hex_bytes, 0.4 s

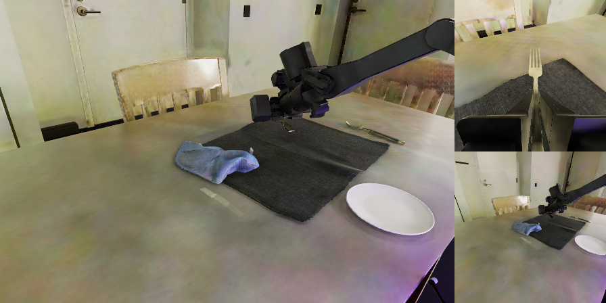R 143 279 742, -20 55 81, 97 -1 25, 6. Camera 331, 2 47 88, 100 -3 0

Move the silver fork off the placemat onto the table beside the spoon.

7DB8D57B980D7F87F3FFF
